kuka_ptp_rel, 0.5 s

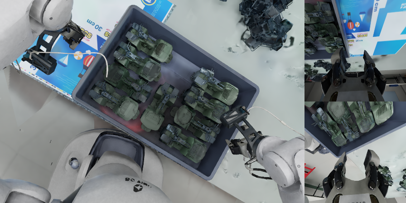R joints 81 -50 -73 -118 38 -13 67, 335 -263 233, 11 7 -99, 75 -66 4, 55. L joints -61 -56 69 -90 128 -1 70, 438 314 276, 4 1 -100, 23 97 2, 54. Camera 273 104 956, 11 -11 -99, 34 -93 14

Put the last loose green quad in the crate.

R: PTP_REL {A1 14.62, A2 5.93, A3 -10.70, A4 0.09, A5 1.39, A6 1.67, A7 3.81}
R: GRIP(56.3)
L: GRIP(54.3)
